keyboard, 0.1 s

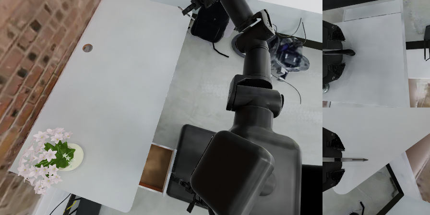R 150 718 830, -39 82 42, 74 0 68, 7. L 76 1149 -155, -84 35 42, -31 -94 16, 9. Camera 778, 0 96 29, 100 0 0

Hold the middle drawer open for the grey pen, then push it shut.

R> x7 L> d2 s1 x9
